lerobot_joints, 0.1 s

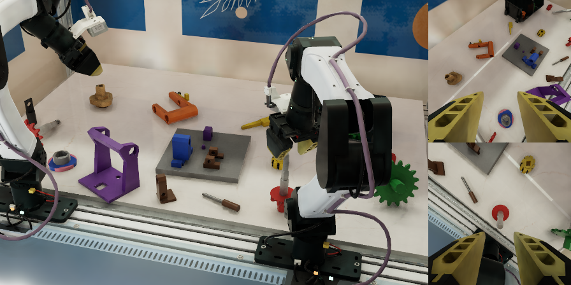R joints 20 51 53 -79 -5 -19, 133 -237 158, 18 17 -97, 65 -76 -1, 44. L joints 9 68 67 -63 34 50, 268 252 231, 45 -50 -74, -74 -67 0, 50. Camera -816 -344 756, 82 23 -52, 27 -96 0
{"right_j1.pos": 20.0, "right_j2.pos": 50.8, "right_j3.pos": 53.0, "right_j4.pos": -78.9, "right_j5.pos": -5.4, "right_j6.pos": -19.3, "right_grip.pos": 47, "left_j1.pos": 9.1, "left_j2.pos": 68.3, "left_j3.pos": 66.9, "left_j4.pos": -62.8, "left_j5.pos": 34.3, "left_j6.pos": 49.5, "left_grip.pos": 54}

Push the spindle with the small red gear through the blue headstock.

{"right_j1.pos": 19.6, "right_j2.pos": 50.5, "right_j3.pos": 53.0, "right_j4.pos": -78.3, "right_j5.pos": -5.7, "right_j6.pos": -21.1, "right_grip.pos": 46, "left_j1.pos": 9.1, "left_j2.pos": 68.3, "left_j3.pos": 66.9, "left_j4.pos": -62.8, "left_j5.pos": 34.3, "left_j6.pos": 49.5, "left_grip.pos": 54}
